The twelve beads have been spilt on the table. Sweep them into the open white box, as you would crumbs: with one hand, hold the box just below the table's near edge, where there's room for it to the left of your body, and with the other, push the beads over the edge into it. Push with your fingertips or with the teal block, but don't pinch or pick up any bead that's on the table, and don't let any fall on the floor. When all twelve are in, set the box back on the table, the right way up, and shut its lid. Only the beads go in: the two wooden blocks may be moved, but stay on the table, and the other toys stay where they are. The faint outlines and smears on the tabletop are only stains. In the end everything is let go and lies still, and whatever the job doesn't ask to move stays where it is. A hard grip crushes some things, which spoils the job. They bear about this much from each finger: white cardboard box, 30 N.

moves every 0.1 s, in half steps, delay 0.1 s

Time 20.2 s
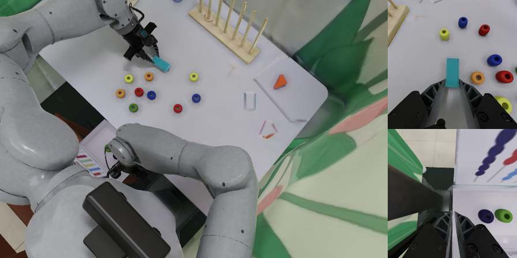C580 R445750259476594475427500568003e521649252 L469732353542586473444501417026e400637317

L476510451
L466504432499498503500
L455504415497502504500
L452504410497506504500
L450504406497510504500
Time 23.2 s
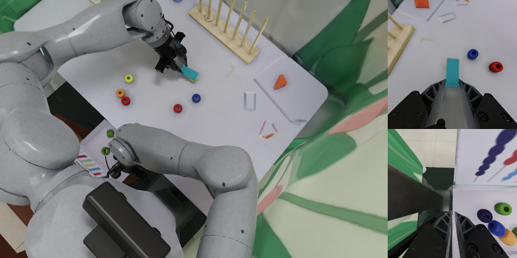C580 R445750259476594475427500568003e521649252 L496727345543587477453500412026e407649316

L548498536501494497500
L528498519
L511500508
L504500500
hold
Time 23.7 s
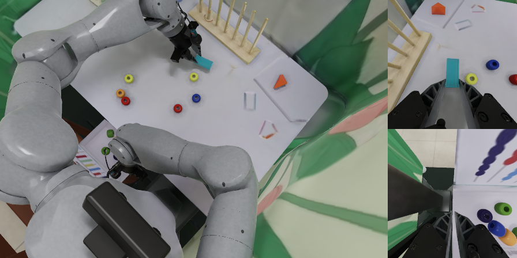C580 R445750259476594475427500568003e521649252 L505726352545586478456501410026e419652318

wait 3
L497530506498498501500
L495558512
L495546496
L497520481498502501500
L491506453500508500500
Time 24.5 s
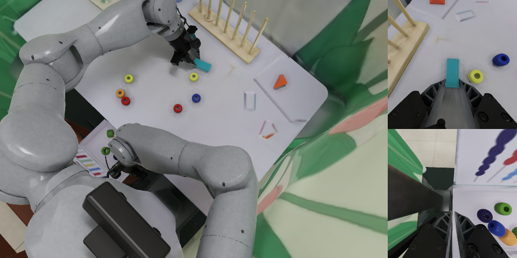C580 R445750259476594475427500568003e521649252 L505734352545587478456500410026e420654317

L486502431500512500500
L477502415500522500500
L474502412500528500500
L469502412498540501500
L468502413499550503500
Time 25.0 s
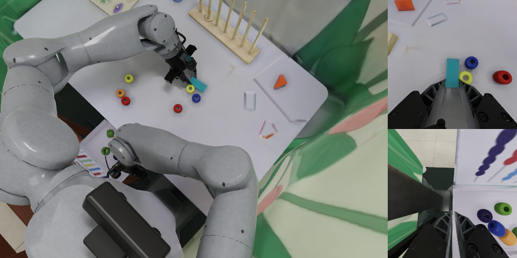C580 R445750259476594475427500568003e521649252 L500734333540586470440500420026e412653315

L471502429501554502500
L475500441500558500500
L474498451500556500500
L472498451499556498500
L452498453499548498500
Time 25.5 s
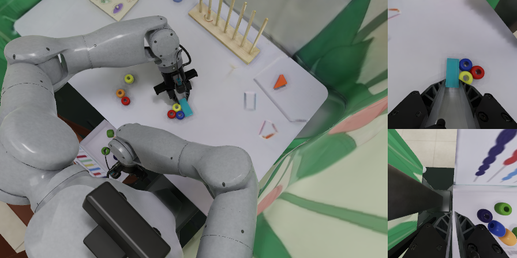C580 R445750259476594475427500568003e521649252 L492734316520587454408499460026e412652316

L436498452502538499500
L417502458501514502500
L411502461499494503500
L405502466499482503500
L407500466501476502500
